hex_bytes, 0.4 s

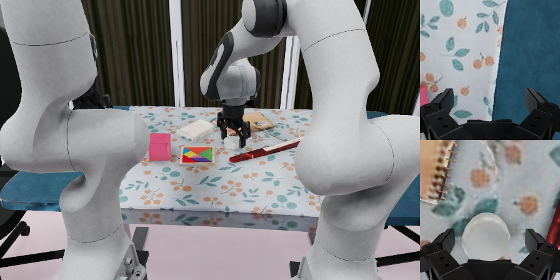R 80 621 1123, 1 100 -2, 66 -2 -75, 85. L -371 483 984, 0 100 0, -100 0 0, 85. Camera 643, 0 48 88, 100 1 0

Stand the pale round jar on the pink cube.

7FA7FB800800800800002800800800800800800000
